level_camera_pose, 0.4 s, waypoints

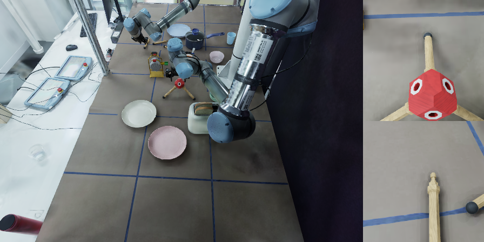R -319 940 1463, 12 82 56, 98 0 -21, 40. L -13 846 906, 5 97 24, 99 -3 -10, 82. Camera 1008, 1 82 57, 100 -1 0
R420735616512582556598500479040 L497711476505597524599497490082

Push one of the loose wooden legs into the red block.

R424744632512582556598500479040 L499722486505597525600497491085
